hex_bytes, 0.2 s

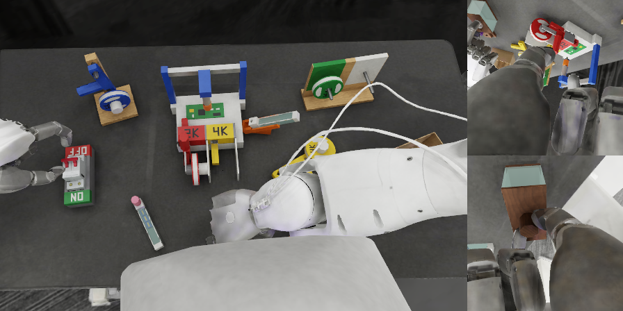R 1 753 127, 1 100 -1, 99 -1 -16, 17, tips -37 -80 197, -35 -105 194, -16 -72 106, 1 -77 95, 21 -84 84. L -291 611 242, 37 91 19, 14 -26 96, 33, tips -46 74 198, -44 116 198, -17 71 106, 1 78 96, 18 81 87. Camera 840, 0 93 37, 100 0 0

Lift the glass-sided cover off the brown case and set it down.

7FE7F4886800800800F2F800800800800800800800800800800800800800800800800800800800800800A48800800800800800800800800800800800800800800800
